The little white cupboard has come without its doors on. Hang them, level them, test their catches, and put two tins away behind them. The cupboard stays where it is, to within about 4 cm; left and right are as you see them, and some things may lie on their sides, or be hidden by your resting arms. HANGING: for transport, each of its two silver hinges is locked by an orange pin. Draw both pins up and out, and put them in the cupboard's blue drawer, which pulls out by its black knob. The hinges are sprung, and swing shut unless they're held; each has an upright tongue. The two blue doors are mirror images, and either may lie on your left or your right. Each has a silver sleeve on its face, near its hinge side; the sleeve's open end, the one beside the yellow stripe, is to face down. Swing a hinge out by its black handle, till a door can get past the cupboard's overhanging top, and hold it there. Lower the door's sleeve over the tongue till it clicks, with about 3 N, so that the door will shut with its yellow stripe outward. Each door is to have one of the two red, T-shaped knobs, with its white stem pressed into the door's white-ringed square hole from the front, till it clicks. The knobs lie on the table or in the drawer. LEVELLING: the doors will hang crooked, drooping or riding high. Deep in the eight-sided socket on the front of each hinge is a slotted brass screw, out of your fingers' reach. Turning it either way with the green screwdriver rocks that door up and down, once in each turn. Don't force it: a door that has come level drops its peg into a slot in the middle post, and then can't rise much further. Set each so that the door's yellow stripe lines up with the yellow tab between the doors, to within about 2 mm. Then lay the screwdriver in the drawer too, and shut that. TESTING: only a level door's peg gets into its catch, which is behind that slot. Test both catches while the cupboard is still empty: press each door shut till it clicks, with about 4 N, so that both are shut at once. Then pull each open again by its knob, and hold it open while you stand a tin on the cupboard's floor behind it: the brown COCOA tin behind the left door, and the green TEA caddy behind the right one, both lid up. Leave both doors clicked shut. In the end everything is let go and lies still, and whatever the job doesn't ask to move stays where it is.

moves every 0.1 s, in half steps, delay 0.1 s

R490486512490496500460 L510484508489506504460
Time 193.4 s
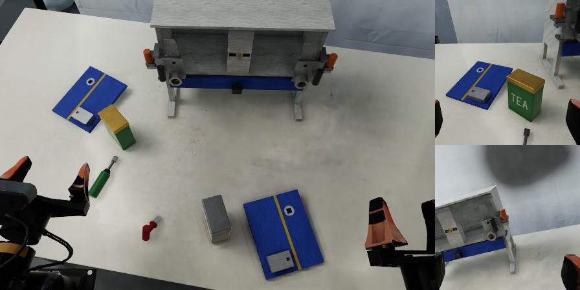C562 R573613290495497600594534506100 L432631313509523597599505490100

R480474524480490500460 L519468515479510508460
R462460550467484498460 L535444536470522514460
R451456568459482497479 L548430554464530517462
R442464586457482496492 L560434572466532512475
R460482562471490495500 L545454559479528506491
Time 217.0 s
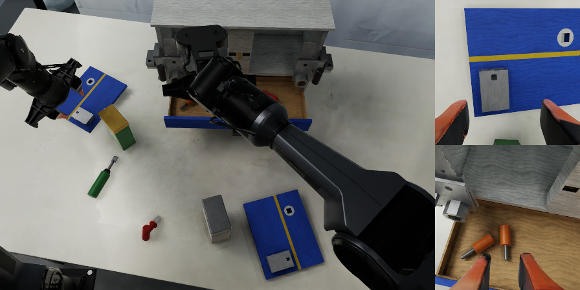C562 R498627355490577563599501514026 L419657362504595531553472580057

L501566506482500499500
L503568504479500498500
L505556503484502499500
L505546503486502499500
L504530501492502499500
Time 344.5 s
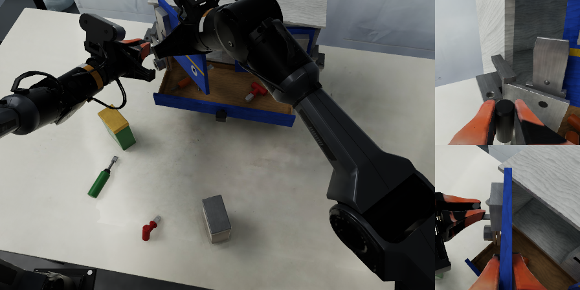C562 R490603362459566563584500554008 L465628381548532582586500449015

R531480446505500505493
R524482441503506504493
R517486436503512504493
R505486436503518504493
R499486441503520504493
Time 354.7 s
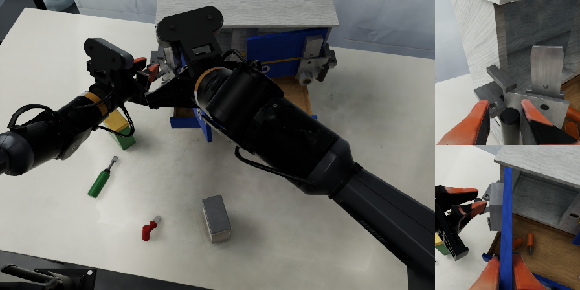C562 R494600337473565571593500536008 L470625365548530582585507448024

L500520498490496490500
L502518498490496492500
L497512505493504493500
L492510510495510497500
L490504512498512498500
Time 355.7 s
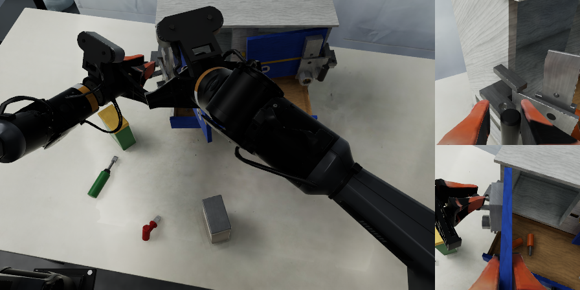C562 R494600337473565571593500536008 L468626368557531576580501440024

L496500509502512500500
L497500505502506500500
L499500504
L499500504
hold
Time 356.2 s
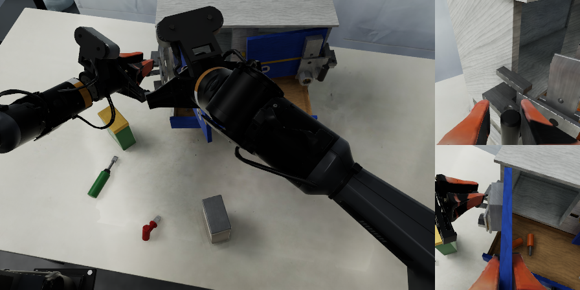C562 R494600337473565571593500536008 L467626369560530574577501437024

hold
hold
hold
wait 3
R482502515502512502493
R469506530503522504493
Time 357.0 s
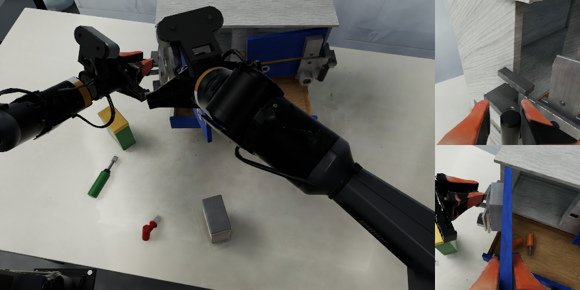C562 R493599337473565571594500535008 L467626369560530574577501436024

R470506528503518504493
R471512530502518502493
R473512529502518500493
R475510529502520500493
R480512526500514500493
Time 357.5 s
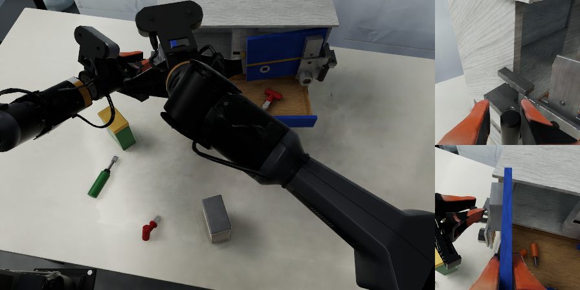C562 R487600343482563576598501522008 L467626369560530574577501436024

R484512523500508500493
R486512521
R491510516
R493510516
R493510518
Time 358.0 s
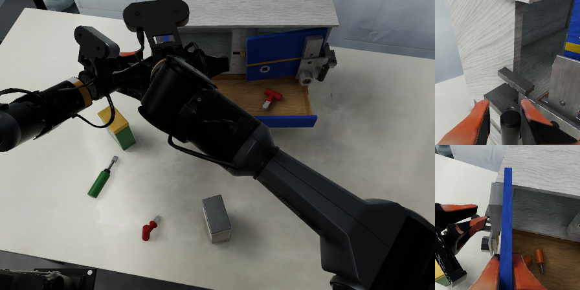C562 R484601345483562576598502520008 L467626369560530574577501436024

R491512518
R495512517500504498493
R498512513
R502510510
R503506508
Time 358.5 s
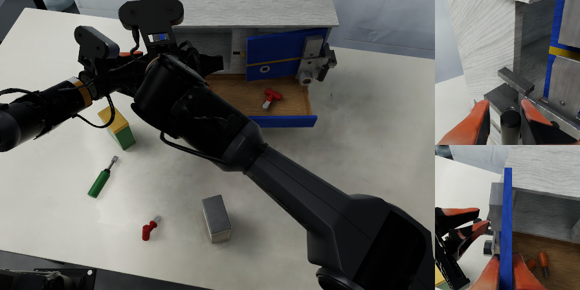C562 R482603347484562577598502519008 L467626369560530574577501436024

R503504508
R501504508
R503504506
R503504506
R503502504
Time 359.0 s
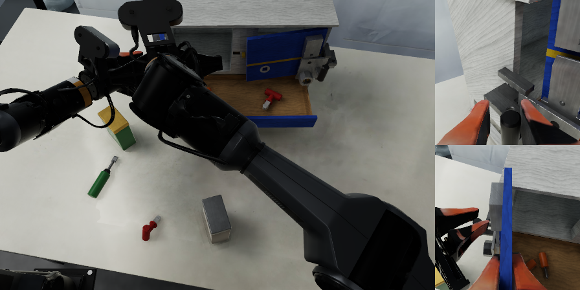C562 R482603347485563577598502518008 L467626369560530574577501436024

R503502504
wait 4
R498502502
R498502502
R497504505
R497506505
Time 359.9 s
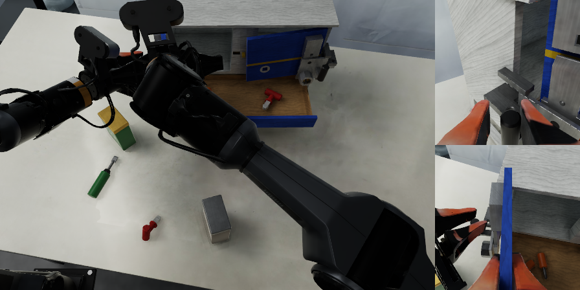C562 R482604348485563577598501518008 L467626369560530574577501436024

R496510503
R496512501
R496516499
R496518499
R495512497
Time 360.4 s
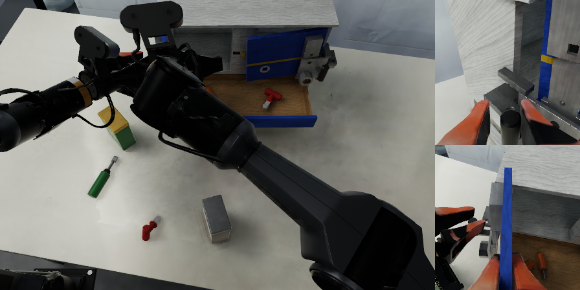C562 R482605349486562577598500518008 L467626369560530574577501436024

R497512494
R499510496
R499508496
R499508496
R499510496
R499508496
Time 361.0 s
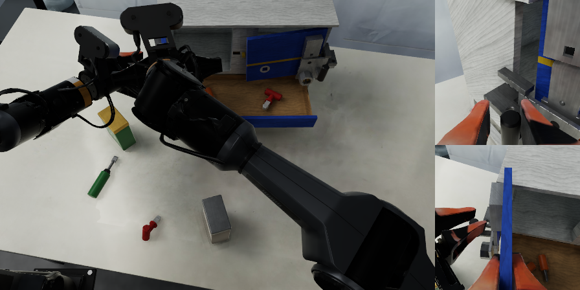C562 R482606349485562577598500518008 L467626369561530574577501436024

R499504496
hold
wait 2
R498506498498502500493
R497514496498504500493
R495522497498506498493
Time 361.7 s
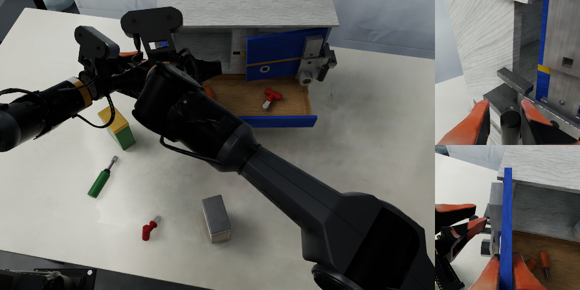C562 R482607349486562577598501517008 L467626369561530574577501436024

R495532495498506498493
R495536497
R495534497
R498530498
R498520498
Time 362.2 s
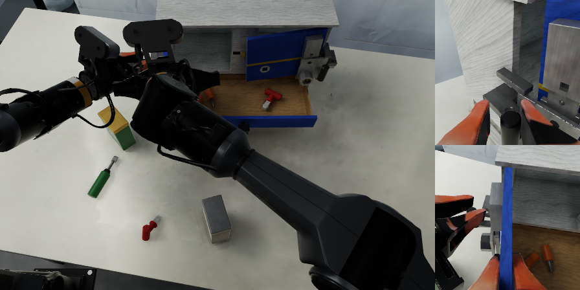C562 R482613348488564576599501515008 L467626369561530574577501436024

R498514498
R498514498
R500518498
R500522498499500496493
R498520498
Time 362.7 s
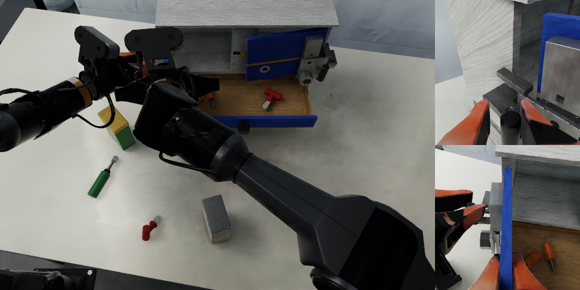C562 R481616348488563577599502515008 L467626369561530574577501436024

R500510498
R498508500
R498508500
R498508500
R498508500
R498506500
R498506498
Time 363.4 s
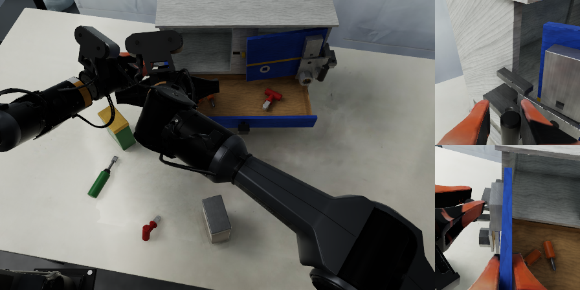C562 R481616348488563577599501515008 L467626369561530574577501436024

R500506498
R500506498
R500506498
R500504500
R500504500
R500504500
R500504498
R500504500
R500504500
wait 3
R500502500498500500527
R500504500498500500527
R500502500500500500519
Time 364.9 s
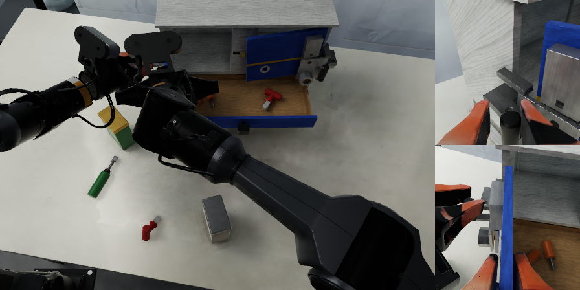C562 R481618348489564576599500514031 L467626369561530574577501436024

R500492500
R500492500
R500492500
R500492500
R506458466
R510422433
R516394410
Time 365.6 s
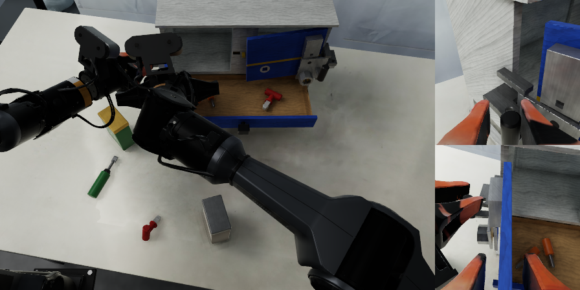C562 R482614344490564576599500514033 L467626369561530574577501436024

R516382399
R514420432
R510458466
R506486489
R504496497
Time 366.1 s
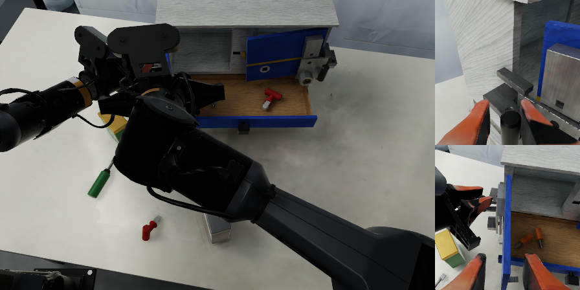C562 R483599331489563577599500514033 L467626369561530574577501436024

R504496497
R502494500
R502494500
R502494500
R502496500
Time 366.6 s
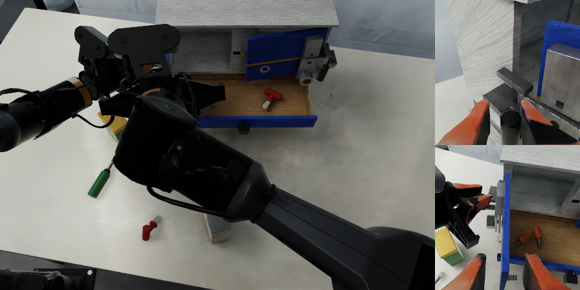C562 R484599331489563576599500515033 L467626369561530574577501436024

hold
hold
hold
hold
L503500491500492500500
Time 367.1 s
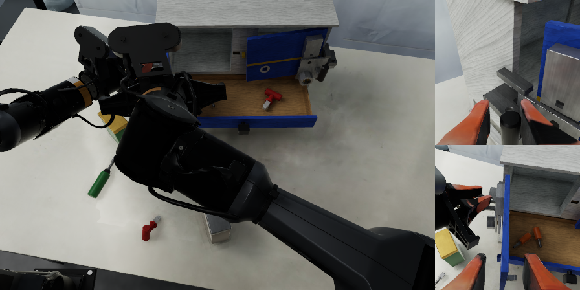C562 R484598331489563577599500515033 L467626369561530574577501436024

L505502485498482500500
L513502479498472500500
L522502474500468498500
L526500475500470500500
L527496479502474500500
